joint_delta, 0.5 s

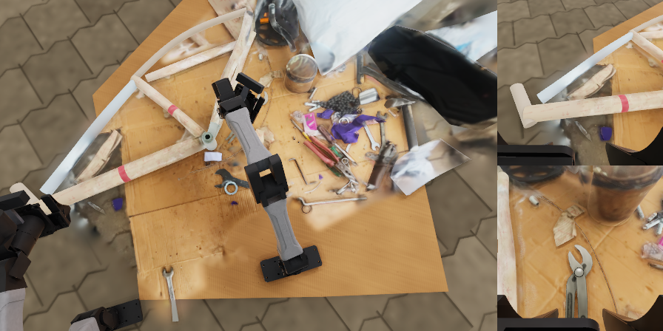R joints 7 144 126 -48 37 49, 557 -319 42, 39 -56 -73, -79 -61 5, 60. L joints 0 72 70 -41 0 0, 333 308 224, 72 0 -69, 1 -100 1, 73. Camera 119 -194 1046, 23 -7 -97, -28 -96 0

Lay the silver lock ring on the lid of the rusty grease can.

R534257143710475398509 L500500500500500500501
